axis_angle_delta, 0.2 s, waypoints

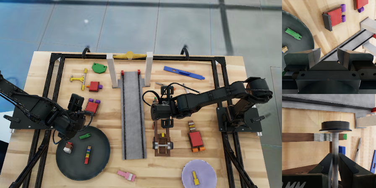R 49 -118 109, 48 25 -84, 87 0 49, 7. L -29 247 155, 31 -36 -88, 84 -32 43, 34. Camera -307 -1 1037, 40 -1 -92, 1 -100 2

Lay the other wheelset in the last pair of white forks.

right position: 0.0 0.0 0.0; rotation: 0.79 -0.46 0.41 0.5; gripper: 0.0
left position: 0.0 0.0 0.0; rotation: 0.90 0.21 -0.38 0.1; gripper: 3.4
